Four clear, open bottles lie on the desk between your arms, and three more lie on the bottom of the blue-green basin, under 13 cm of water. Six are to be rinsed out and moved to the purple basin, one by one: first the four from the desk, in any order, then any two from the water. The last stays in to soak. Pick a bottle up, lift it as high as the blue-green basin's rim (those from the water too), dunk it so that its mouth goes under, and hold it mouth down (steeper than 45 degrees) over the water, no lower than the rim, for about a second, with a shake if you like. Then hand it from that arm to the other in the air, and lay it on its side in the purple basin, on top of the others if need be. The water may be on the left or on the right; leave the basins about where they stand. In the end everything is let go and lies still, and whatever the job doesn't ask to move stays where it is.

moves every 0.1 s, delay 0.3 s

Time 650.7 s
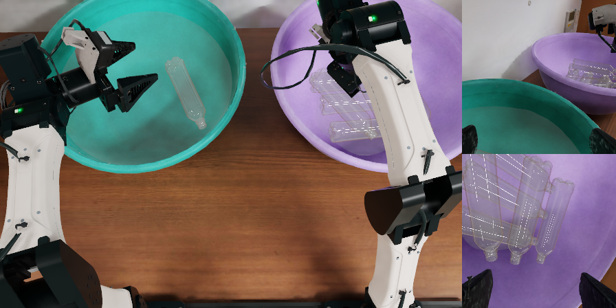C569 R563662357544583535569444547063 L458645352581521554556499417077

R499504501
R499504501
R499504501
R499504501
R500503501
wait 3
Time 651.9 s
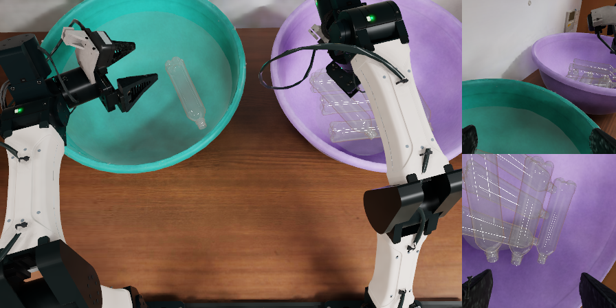C569 R563663357544583534569445547063 L458645352581521554556499417077

hold
hold
hold
hold
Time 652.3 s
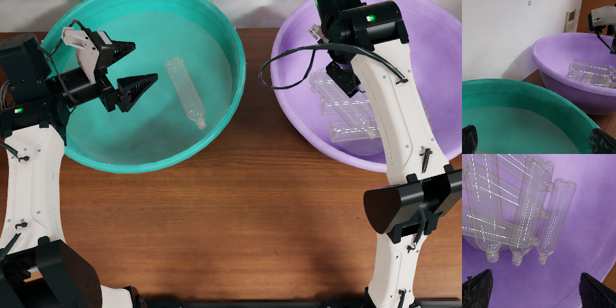C569 R563663357543583534569445547063 L458645352581521554556499417077

hold
hold
hold
hold
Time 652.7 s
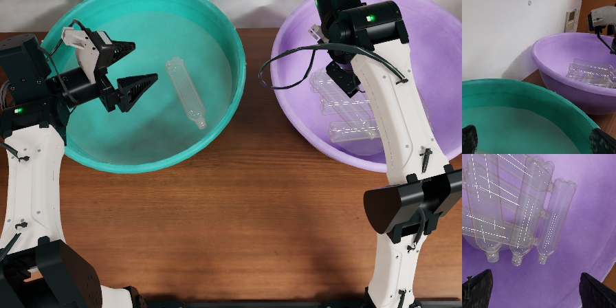C569 R563663357543583534569445547063 L458645352581521554556499417077

done
